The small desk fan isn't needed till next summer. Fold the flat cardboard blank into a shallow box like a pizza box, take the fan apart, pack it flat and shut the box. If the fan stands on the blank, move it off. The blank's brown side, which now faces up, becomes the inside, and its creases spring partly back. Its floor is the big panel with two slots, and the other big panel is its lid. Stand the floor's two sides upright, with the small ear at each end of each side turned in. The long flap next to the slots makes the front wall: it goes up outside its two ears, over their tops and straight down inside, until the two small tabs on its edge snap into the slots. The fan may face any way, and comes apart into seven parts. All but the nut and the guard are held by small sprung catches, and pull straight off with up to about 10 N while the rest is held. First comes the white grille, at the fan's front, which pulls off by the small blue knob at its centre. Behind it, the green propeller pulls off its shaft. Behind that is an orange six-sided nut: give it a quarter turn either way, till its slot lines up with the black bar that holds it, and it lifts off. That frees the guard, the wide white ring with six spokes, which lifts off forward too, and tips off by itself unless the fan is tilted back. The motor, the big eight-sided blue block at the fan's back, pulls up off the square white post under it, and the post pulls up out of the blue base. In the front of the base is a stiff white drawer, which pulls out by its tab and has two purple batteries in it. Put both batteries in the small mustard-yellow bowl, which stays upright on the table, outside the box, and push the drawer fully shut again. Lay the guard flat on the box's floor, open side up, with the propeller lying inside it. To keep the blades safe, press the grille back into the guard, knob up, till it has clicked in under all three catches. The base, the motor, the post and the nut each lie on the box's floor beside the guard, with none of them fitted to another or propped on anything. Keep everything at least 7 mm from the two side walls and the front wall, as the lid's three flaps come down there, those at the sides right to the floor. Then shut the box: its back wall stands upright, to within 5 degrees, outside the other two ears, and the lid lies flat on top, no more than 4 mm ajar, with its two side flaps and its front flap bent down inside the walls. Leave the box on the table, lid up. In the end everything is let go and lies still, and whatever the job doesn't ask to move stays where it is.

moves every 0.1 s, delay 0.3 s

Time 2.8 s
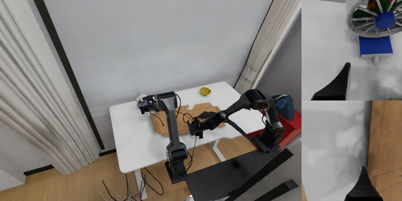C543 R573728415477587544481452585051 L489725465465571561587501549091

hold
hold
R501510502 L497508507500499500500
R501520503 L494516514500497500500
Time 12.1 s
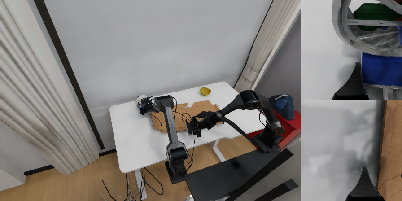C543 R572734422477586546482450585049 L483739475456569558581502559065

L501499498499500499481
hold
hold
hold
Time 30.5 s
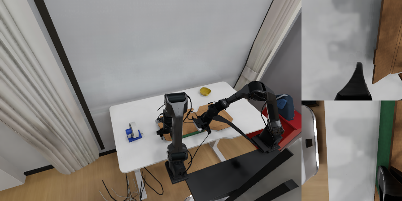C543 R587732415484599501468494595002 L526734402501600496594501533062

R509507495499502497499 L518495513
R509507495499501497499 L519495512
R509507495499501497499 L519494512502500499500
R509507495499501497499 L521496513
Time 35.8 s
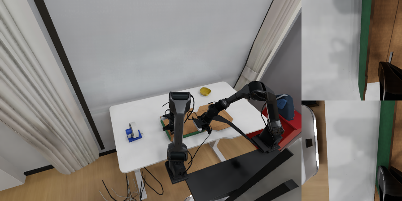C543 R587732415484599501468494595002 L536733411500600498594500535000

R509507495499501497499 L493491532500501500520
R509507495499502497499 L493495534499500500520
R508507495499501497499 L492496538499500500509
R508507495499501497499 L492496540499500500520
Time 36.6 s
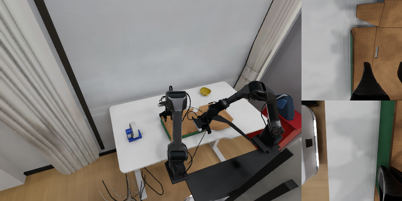C543 R587732415484599501468494595002 L531726437501600499594499535047

R509507495499501497499 L492497536499500500508
R508507495499501497499 L490502534
R508507495499501497499 L488506535
R508507495499502497499 L490515525
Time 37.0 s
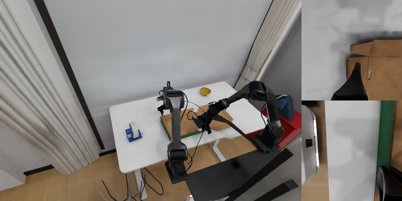C543 R587732415484599501468494595002 L528726451501600499594499534067

R509507495499501497499 L493523514
R509507495499501497499 L497529504
R509507495499501497499 L499532501
R509507495499502497499 L501522497
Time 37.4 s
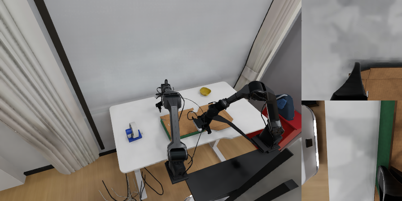C543 R587732415484599501468494595002 L525730462501600499594499534067

R509507495499501497499 L503512492
R508507495499501497499 L504502488
R508507495499501497499 L505494488
R509507495499501497499 L507491486
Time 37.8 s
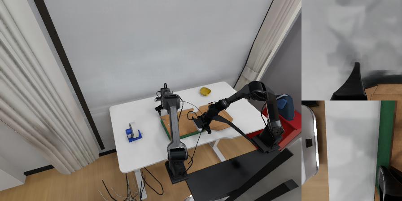C543 R587732415484599501468494595002 L525739461502600496594500534067

R508507495499501497499 L508489486
R508507495499502497499 L509488483
R508507495499502497499 L510489479
R508507496499502497499 L511493478499494500500
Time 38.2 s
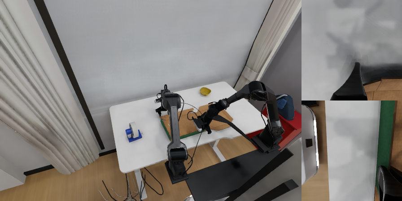C543 R587732415484599501468494595002 L526739457501600499594499534067

R508507497499502497499 L512497478498487500500
R507506497499502497499 L512500478497482499500
R507506497499502497499 L512502478496479499500
R507506497499502497499 L512505477495478499500
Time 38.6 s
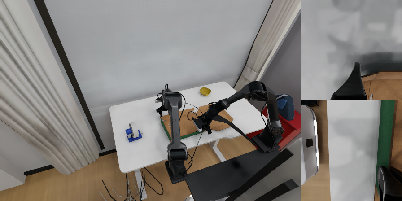C543 R587732414484599501468494594002 L527734455501600503592498538067

R507506497499502497499 L512507476495479498500
R507506498499502497499 L509504482497483499500
R507506498499502497499 L509504482497484499506
R507506498499502498499 L509504482496484499506
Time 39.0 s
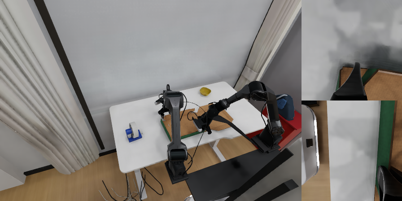C543 R587732414484599501468494595002 L529733451501600503582497557067

R507506498499502497499 L509503483497485499500
R507506497499502497499 L507502486497491499500
R507506498499502497499 L506502488497496500500
R507507498499502497499 L505502490
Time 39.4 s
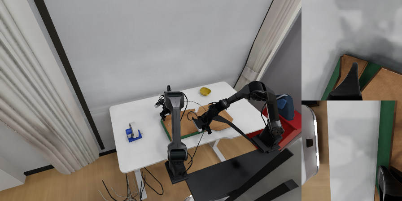C543 R587732414484599501468494595002 L530734449501600503569497572073

R507506498499502497499 L505502490
R507506498499502497499 L505502490
R507506498499502497499 L505502490
R507506498499502497499 L505502491
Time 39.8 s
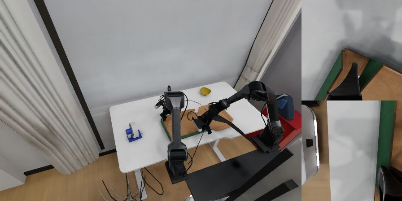C543 R587732414484599501468494595002 L530734448502600503565497576073

R507506498499502497499 L504502492
R507506498499502497499 L503502494
R507507498499502497499 L501503495
R507506498499502497499 L499502497
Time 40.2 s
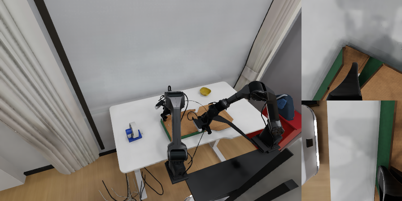C543 R587732414484599501468494595002 L531733447502600503564497577073

R507506497499502497499 L498502499
R507506498499502497499 L497501500
R507506498499502497499 L498501500
R507506498499502497499 L498501500
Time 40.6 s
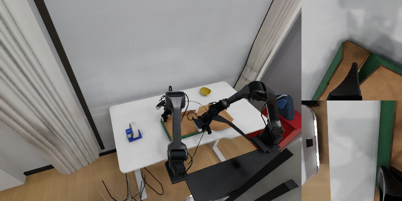C543 R587732414484599501468494595002 L532734446502600501565498576073

R507506498499502497499 L498501500
R507506498499502497499
R507506497499502497499
R507506497499502497499
R507506498499502497499
R507506498499502497499
R507506498499502497499
R507507498499502497499
R507506498499502497499 L499499502
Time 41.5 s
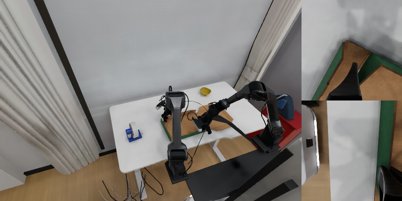C543 R587732414484599501468494595002 L532734445502600501565498576073

R507506498499502497499 L500498503
R507507497499502497499 L500498503
R507506498499502497499 L499498505501507499500
R507506498499502497499 L497498507502514499500
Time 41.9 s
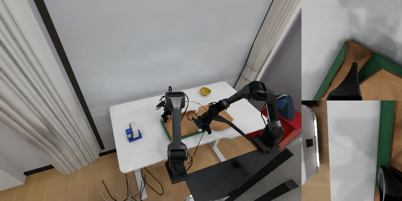C543 R587732414484599501468494595002 L532734445502600500565499576073

R507506497499502497499 L497498509502519500500
R507506498499502497499 L497498509501520500500
R507507498499502497499 L497498509501520499500
R507506498499502497499 L498498509501521499500
R507506498499502497499 L498498509501521499500
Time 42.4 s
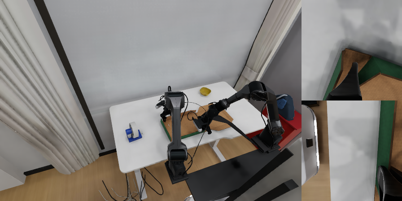C543 R587732414484599501468494595002 L531735446502600500576498565073

R507506498499502497499 L498497509501521499500
R507506497499502497499 L498497509501521499500
R507506498499502497499 L498497509501521499500
R507506498499502497499 L490499503501514497506
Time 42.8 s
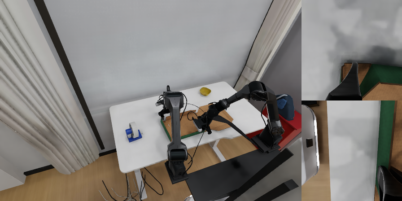C543 R587732414484599501468494595002 L529735449503600500589498546073

R507506498499502498499 L482501497502506495506
R507506498499502497499 L477502493502501493511
R507506498499502497499 L474503492503499492508
R507506498499502497499 L484501494504493494500
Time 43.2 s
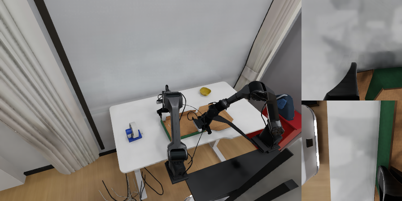C543 R587732414484599501468494595002 L527735450505600499596496527077

R507507498499502497499 L495498496505487495500
R507506498499502497499 L503496498505482497500
R507506498499502497499 L505495498505479497500
R507506498499502497499 L506495498505478497500
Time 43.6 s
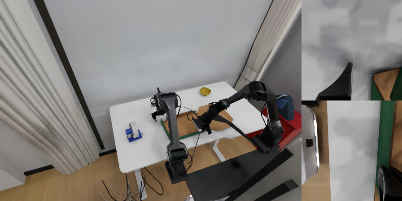C543 R587732414484599501468494595002 L519738445512599499595489530086

R507506498499502497499 L506496497505478496500
R508507498499502497499 L508496499505479496500
R507506498498502497499 L509496499505480496500
R507506498499502497499 L516496503504485496500
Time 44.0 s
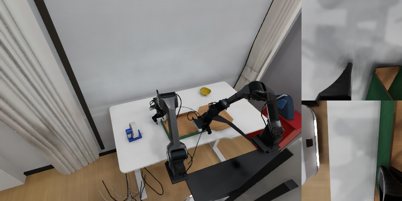C543 R587732414484599501468494595002 L520738443515599505586485549086

R508506498499501497499 L523496507504490496500
R507506498499502497499 L520496507503494497500
R507507498499502497499 L515497505503497498500
R507506498499502497499 L510494504497498504500
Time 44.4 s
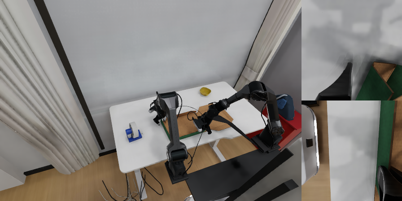C543 R587732414484599501468494595002 L523738442516598511575480563086

R507506498499502497499 L509490504492499510500
R507506498499502497499 L510487504489498515500
R507507498499501497499 L510486503487499517500
R507506498499501497499 L504491501494498509500
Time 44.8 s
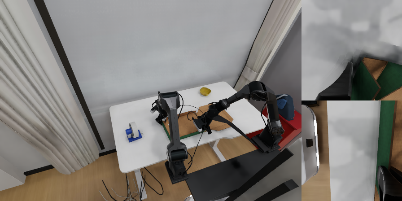C543 R587732414484599501468494595002 L526737443516598511573481566086

R507506498499501497499 L498496499501498500500
R507506498 L498501500508498492500
R508507498499501497499 L501503501512499488500
R507506498 L506498505507499494500
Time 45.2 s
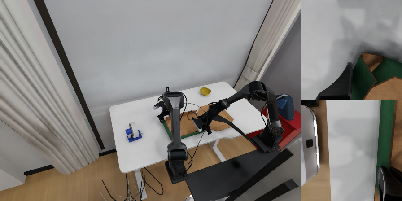C543 R587732414484599501469494595002 L527735443501600499574500567086

R507506498499501497499 L511493509501499503500
R507506498 L509491508499499505500
R507506498 L512491509498499505500
R507506498 L514491509498499504500
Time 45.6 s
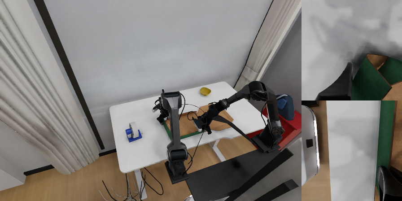C543 R587732414484599501469494595002 L527737442510599505572489568086

R507507498 L516492508498498503500
R507506498 L514493507
R507506497 L515494507500499501500
R507506497 L516494507
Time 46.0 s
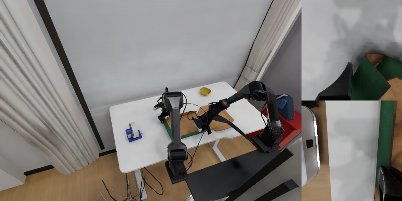C543 R587732414484599501470494595002 L529735443504600501573497569086

R507507498 L518494508501499501500
R507506498 L519494508501499501500
R507506497 L518495508
R507506497 L516496507
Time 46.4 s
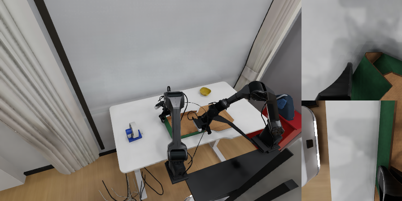C543 R587732414484599501470494595002 L530734444501600498572501569086

R507507497 L514497507
R507507497 L513498506
R507506498 L513498506
R507506498 L513498506
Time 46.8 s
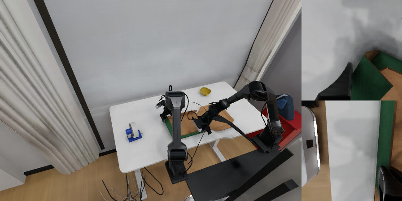C543 R587732414484599501470494595002 L531733444499600497572503570086

R507506497 L512498506
R507506497 L512498506
R507506498 L512496507503501506508
R507506498 L512493508503502513508
